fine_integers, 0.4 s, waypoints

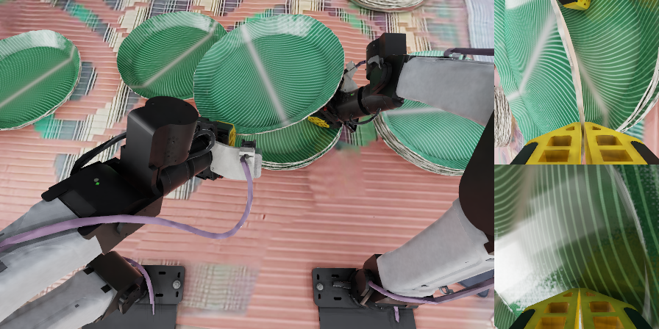R 370 -152 42, 21 57 -79, -26 -75 -61, 0. L 266 36 151, 65 -48 -59, -66 4 -75, 1. Camera 57 -7 557, 35 2 -94, 1 -100 -2
37009,-15194,4184,-24609,4186,-1530,0,26587,3596,15085,-15775,20616,-12649,150

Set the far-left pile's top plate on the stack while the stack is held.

36534,-15401,3702,-24736,4374,-1287,0,26660,3539,14392,-16129,20629,-12470,0
